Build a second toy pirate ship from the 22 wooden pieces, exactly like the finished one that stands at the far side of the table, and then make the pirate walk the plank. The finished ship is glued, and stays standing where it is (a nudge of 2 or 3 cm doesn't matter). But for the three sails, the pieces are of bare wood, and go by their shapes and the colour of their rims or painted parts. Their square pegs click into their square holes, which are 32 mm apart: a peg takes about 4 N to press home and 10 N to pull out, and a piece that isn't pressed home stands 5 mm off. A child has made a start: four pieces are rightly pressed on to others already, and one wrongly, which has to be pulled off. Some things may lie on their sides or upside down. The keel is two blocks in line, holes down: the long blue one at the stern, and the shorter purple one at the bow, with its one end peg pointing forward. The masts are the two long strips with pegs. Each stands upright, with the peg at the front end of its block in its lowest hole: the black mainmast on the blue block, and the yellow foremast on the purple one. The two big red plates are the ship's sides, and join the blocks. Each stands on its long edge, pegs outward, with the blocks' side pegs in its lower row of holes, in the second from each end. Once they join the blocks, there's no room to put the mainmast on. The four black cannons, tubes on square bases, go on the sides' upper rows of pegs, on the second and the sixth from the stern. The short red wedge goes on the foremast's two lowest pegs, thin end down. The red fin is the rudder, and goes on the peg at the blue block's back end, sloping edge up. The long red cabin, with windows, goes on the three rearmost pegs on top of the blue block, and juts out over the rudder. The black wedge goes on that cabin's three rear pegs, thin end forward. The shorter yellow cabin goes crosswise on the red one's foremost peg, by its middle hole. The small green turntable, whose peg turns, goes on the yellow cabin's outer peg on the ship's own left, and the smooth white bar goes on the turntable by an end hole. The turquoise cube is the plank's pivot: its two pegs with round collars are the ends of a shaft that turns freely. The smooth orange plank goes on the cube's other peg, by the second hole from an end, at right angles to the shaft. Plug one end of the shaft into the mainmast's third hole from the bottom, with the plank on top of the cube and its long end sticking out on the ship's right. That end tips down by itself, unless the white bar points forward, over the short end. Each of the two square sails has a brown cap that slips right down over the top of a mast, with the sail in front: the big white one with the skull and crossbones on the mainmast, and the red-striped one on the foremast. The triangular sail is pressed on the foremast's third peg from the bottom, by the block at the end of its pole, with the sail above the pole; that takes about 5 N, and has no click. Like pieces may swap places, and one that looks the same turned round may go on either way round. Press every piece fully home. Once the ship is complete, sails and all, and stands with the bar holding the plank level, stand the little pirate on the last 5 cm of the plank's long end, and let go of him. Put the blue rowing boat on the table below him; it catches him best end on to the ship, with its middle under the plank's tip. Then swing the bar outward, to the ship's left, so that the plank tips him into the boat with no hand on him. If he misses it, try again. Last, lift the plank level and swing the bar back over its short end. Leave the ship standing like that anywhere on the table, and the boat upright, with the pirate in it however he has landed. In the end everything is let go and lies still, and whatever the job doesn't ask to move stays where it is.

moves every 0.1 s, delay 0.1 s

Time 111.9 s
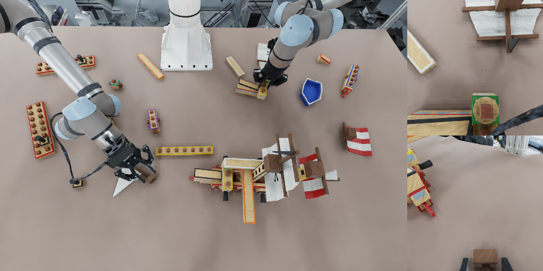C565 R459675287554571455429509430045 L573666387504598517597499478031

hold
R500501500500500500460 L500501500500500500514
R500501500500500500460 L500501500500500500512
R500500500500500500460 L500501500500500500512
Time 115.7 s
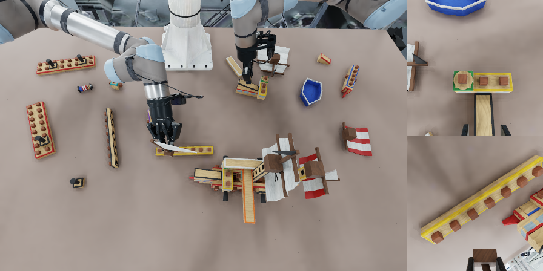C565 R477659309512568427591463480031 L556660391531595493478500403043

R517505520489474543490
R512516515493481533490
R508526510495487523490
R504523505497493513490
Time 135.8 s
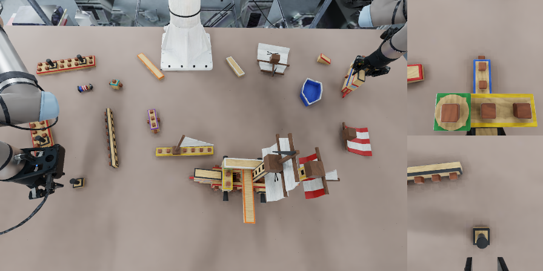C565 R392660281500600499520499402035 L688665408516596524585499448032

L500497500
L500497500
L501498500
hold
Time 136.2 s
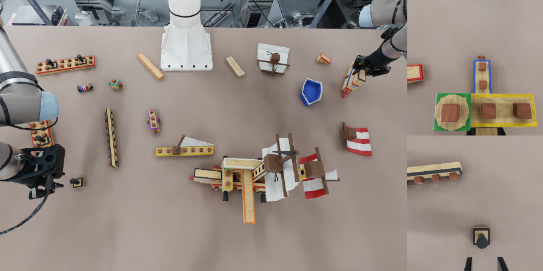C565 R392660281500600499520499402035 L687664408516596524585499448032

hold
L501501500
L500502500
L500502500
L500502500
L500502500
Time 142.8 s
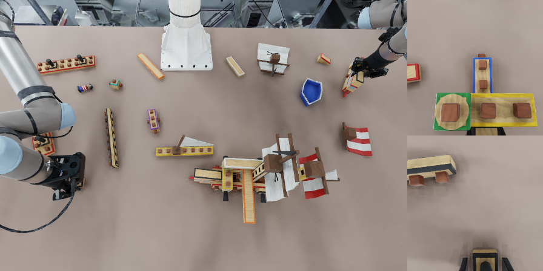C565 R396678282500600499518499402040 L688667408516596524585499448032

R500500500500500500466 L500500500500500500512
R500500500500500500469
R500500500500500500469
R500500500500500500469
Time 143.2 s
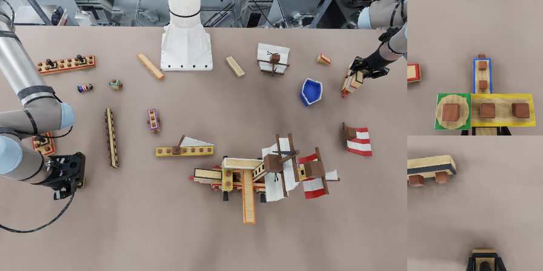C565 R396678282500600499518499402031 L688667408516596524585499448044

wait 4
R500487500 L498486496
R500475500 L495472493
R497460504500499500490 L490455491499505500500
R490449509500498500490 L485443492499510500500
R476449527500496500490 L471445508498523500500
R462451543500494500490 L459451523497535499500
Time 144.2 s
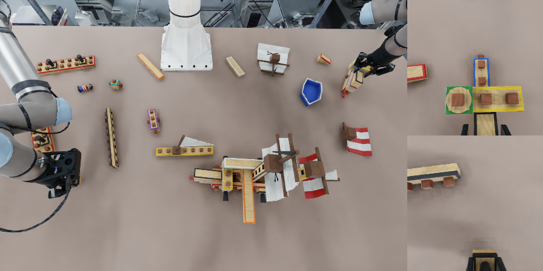C565 R395668284500600499519499402031 L685657406517596522582499443044

R450460559500493500490 L451466538497544498500
R441467569500491500490 L447480548497550497500
R437476576500490500490 L448493554498553496500
R434481579500490500490 L450502556499554495500
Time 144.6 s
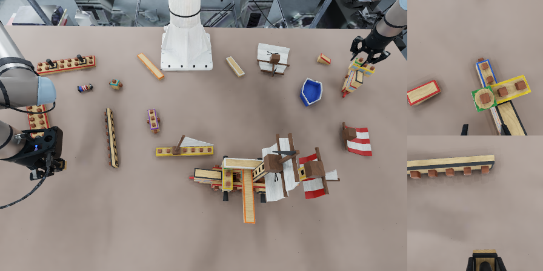C565 R385660296500600499525499403031 L675650414525596514560496420044

R433486580500489500490 L454511558500555493500
R433490581500489500490 L456517559502555492500
R433494581500489500490 L459525563503555490500
R434497582500489500490 L461532568505557489500
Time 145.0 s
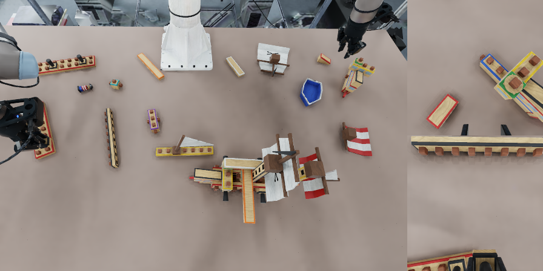C565 R367656317500600499534499406031 L665652429536593500517494402044

R434501582500490500490 L467536567505552489500
R434505582500490500490 L472537565505547490500
R441514573500491500490 L481528549504534493500
R447522565500492500490 L487518533503522496500
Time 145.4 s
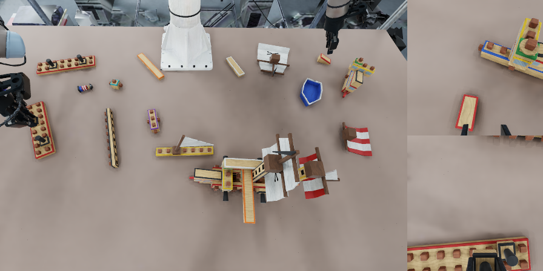C565 R351657337500600500542500409031 L658661444543590488476498403044

R463529546500494500490 L493509519501512498500
R476534530500496500490 L496504509501506499500
R486528517 L498502504
R492520509 L499501502
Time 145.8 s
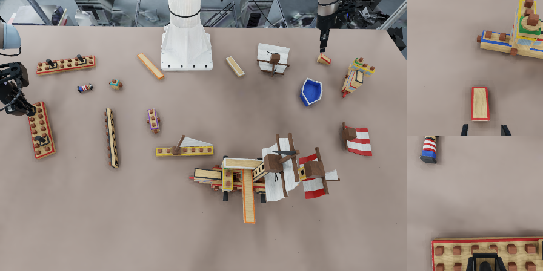C565 R343663346500600499546499411031 L656663448543589485467500406044

R495512505
R497506503
R498503501
R499500500
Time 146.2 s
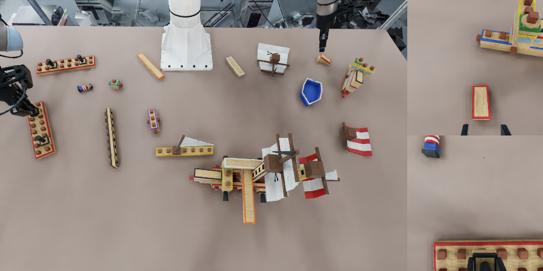C565 R342668348500600499547499412031 L656664449543589485466500406044

hold
R500498499
R500498499
R500498499
R501498499
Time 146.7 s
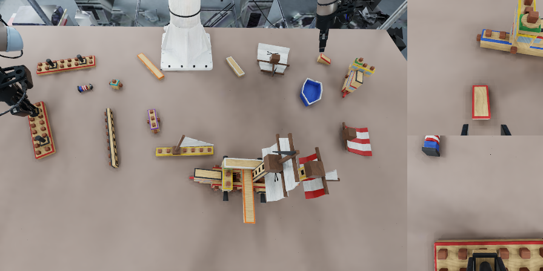C565 R342668348500600500547500412031 L656664449543589485466500406044

R501498500
hold
hold
hold
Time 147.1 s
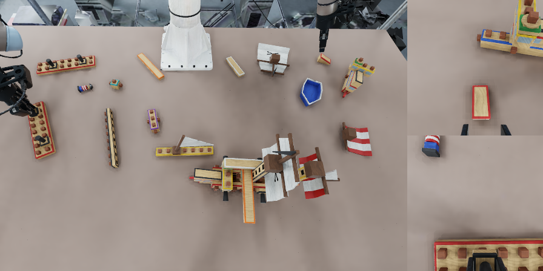C565 R342667348500600500547500412031 L656663449543589485466500406044

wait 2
R500502500
R500503500
R500504501
R500504501
R500504501
R500504501
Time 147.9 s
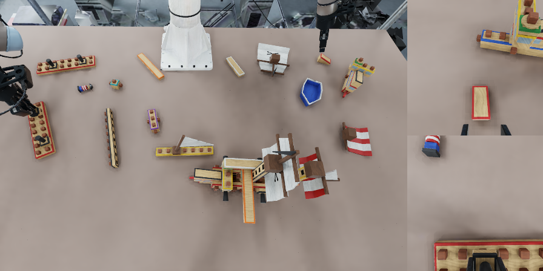C565 R342668348500600500547499412031 L656663448543589485466500406044

R500504500
R499504500
R499505500
R500505499
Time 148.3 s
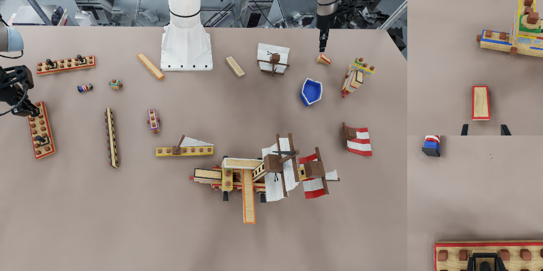C565 R342669349500600500547500412031 L656663448543589485466500406044

R500505499
R501504499
R501504499
R501504499
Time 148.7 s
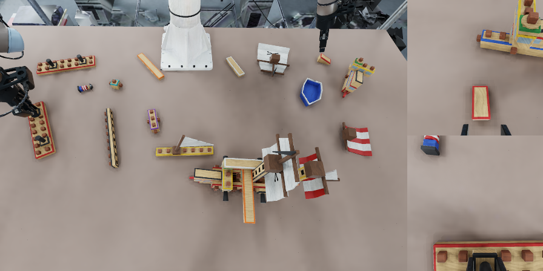C565 R342670349500600500547500412031 L656663448543589485466500406044

R501504499
R500504499
R500503499
R500503499
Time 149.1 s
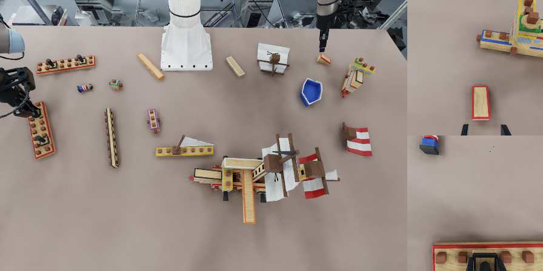C565 R342670349500600500547500412031 L656663448543589485466500406044

R500502499
R501502500
R501502500
R501502500
R501503499
R500503499
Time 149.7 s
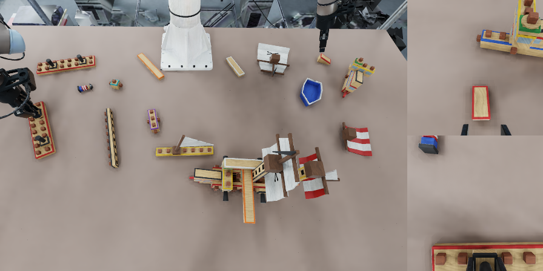C565 R342671349500600500547500412031 L656663448543589485466500406044

R500503499
R500503500
R500503500
R500503500
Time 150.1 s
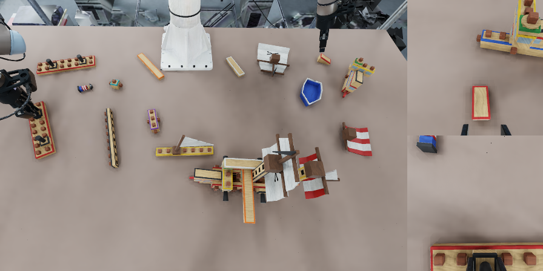C565 R342672348500600500547500412031 L656663448543589485466500406044

R500503500
R500503500
R500503500
R500502500
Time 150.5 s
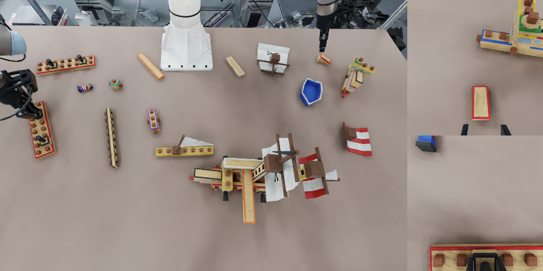C565 R342673348500600499547499412031 L656663448543589485466500406044

R500502500
hold
R500502500
hold
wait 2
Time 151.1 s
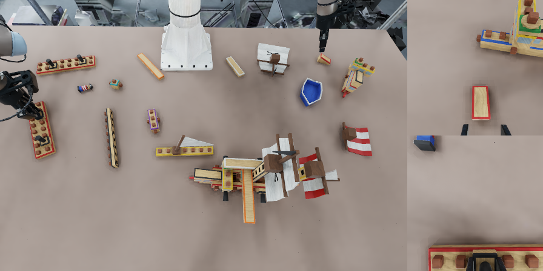C565 R342674348500600499547500412031 L656663448543589485466500406044

R500501500
hold
hold
R500501500
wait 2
R500501500
hold
R500500500
hold
R500499500
R499498501
R499497501
R499496501
R499497501
R499497501
R499498501
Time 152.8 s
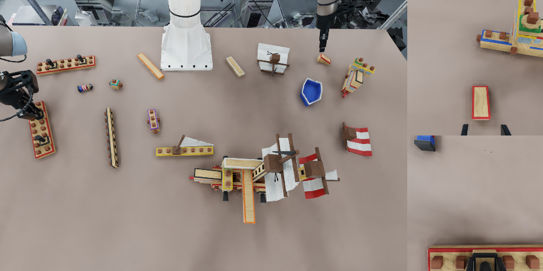C565 R342674349500600500547500412031 L656663448543589485466500406044

R499498501
hold
hold
hold
hold
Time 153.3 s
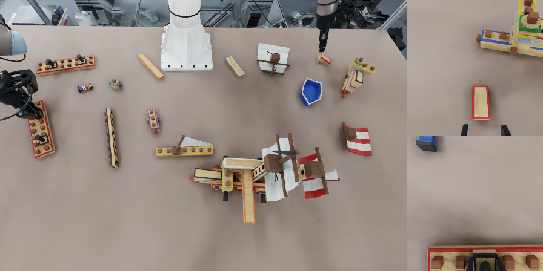C565 R342673349500600500547500412031 L656664448543589485466500406044

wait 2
L510510497
L520520494
L526528493
L529532492
L526532493
L522532493
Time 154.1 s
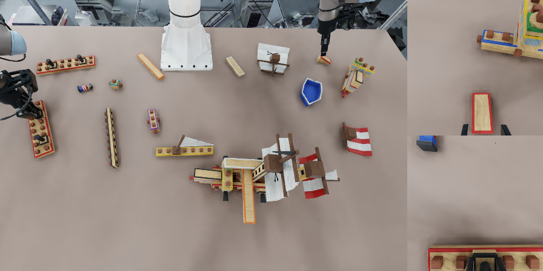C565 R341673349500600500547500412031 L661669447543589485466500406044

L517527495
L512522496
L508515498
L505509499
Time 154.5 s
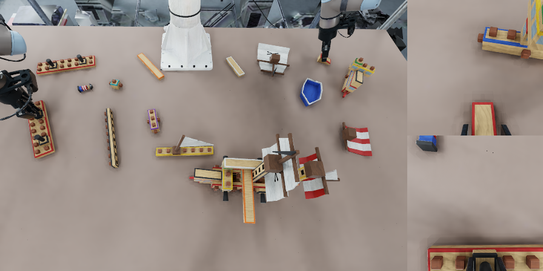C565 R341673349500600500547500412031 L666677445543589485466500406044

L502505499
L501502500
hold
hold
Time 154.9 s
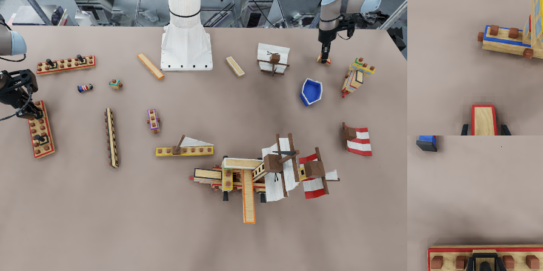C565 R342673349500600500547500412031 L667678445543589485466500406044

hold
hold
L500500500499500500460
L500500500499500500460
L500500500499500500460
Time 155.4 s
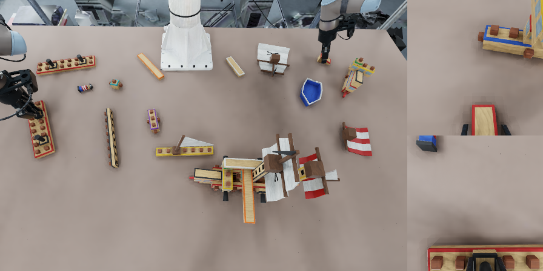C565 R342673349500600500547500412031 L667678445543589485467500406044

hold
L500500500500500500466
L500500500500500500469
L500500500500500500469
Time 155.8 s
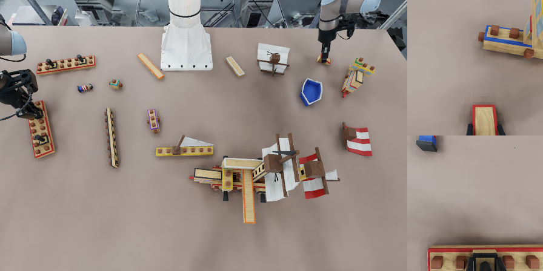C565 R342673349500600500547500412031 L667678445543589484467499406032

L500500500500500500469
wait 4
R500488500 L500487500
R500476500 L500475500
R517464501500496500490 L495461495501504501490
R534456503500493500490 L490451491502507501490
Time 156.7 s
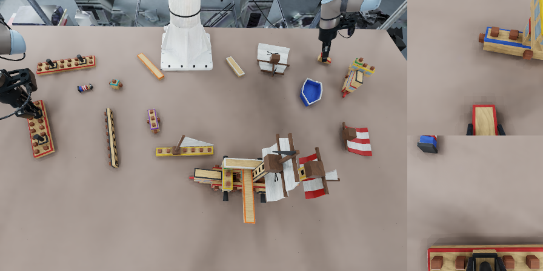C565 R342671349500600499547500412031 L667675446543589484467499406032

R560459505500488500490 L472450476503517503490
R581464507500484500490 L455451464504525504490
R597473508500481500490 L440458452505534505490
R606479508500479500490 L430463445504540505490
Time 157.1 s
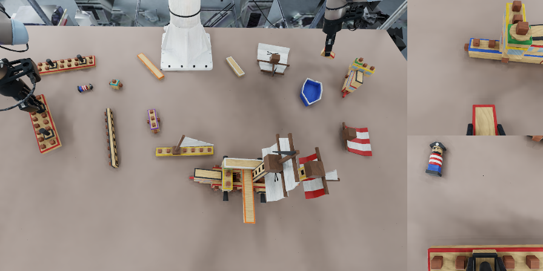C565 R357661350500600500556500417031 L659663440537591481453501412032

R611485509500477500490 L425468439503544505490
R613488509500476500490 L422472436502547504490
R615491510500475500490 L420475435500549503490
R615493510500474500490 L419477434498550502490
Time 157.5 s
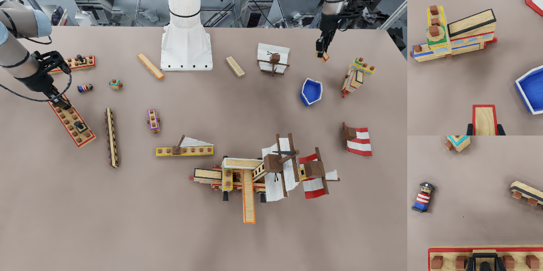C565 R380658351500600500569500427031 L643656428527593473427501431032

R615495510500473500490 L418479433496550501490
R615496510500472500490 L417480432495550500490
R616497510500472500490 L418481432493547499490
R616498510500471500490 L419482433492544498490
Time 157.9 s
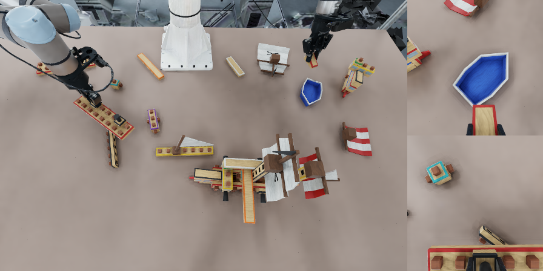C565 R408656353500600500583500444031 L624652412512592464406499466032

R615500510500471500490 L429484441492536498490
R615500510500471500490 L439486449493529498490
R615501510500471500490 L458490464495520499490
R615501510500471500490 L474493477497512499490
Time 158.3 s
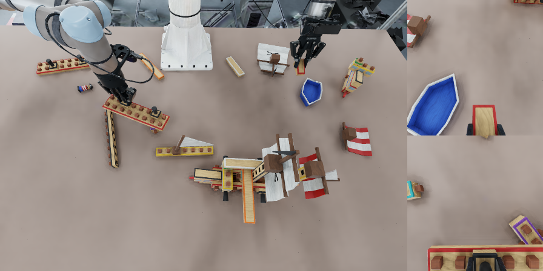C565 R436656355500600500594500466031 L606648398501590456400500498032

R616502510500471500490 L486496487498507499490
R616503510500471500490 L493498493499503500490
R616503510500471500490 L497499496
R616504510500472500490 L499500498
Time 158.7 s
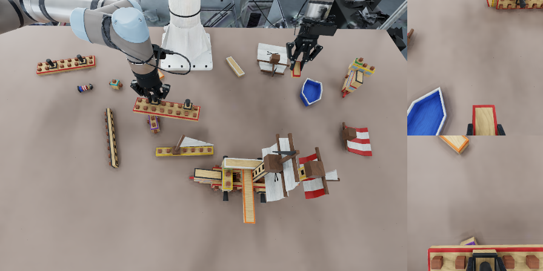C565 R463657357500600500599500490031 L601647394498589455400500506032

R616504510500472500490
R615505510500473500490
R615506510500473500490
R615507509500474500490
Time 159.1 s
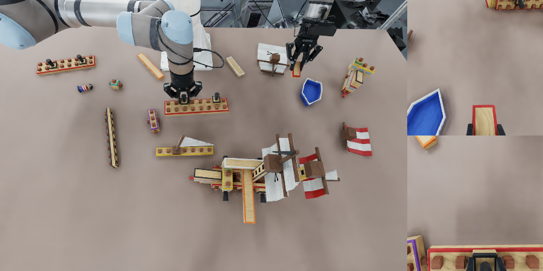C565 R491658360500600500599500513031 L601647394497589454400500506032

R616508509500475500490
R616509509500475500490
R615512510500477500490
R614514510500478500490
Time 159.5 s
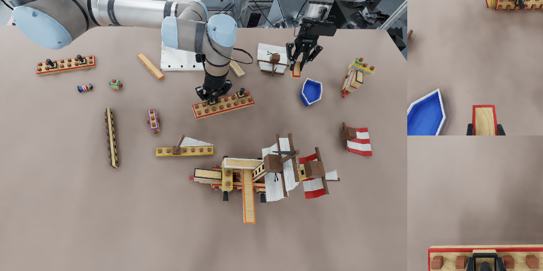C565 R522661362500600500593500536031 L601647394497589454400500506032

R599519509500481500490
R584523508500484500490
R557524506500489500490
R536523504500493500490
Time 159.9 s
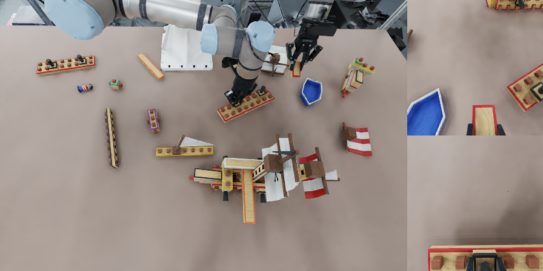C565 R543666363500600500587500549031 L601647394497589454400500506032

R519521503500496500490
R510520502
R505515501
R503510501
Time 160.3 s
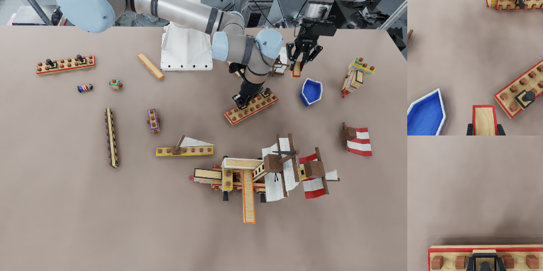C565 R549671364500600500585500552031 L601647394497589454400500506032

R502505500
R502502500
hold
hold
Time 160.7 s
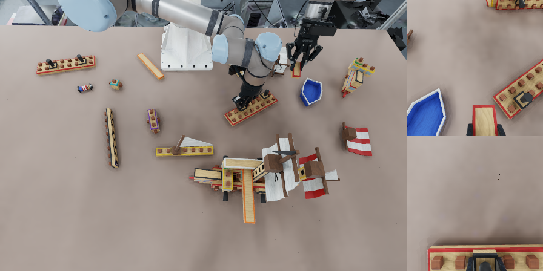C565 R550673364500600500585500553031 L601647394497589454400500506032

hold
hold
hold
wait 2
R500500500500500500514
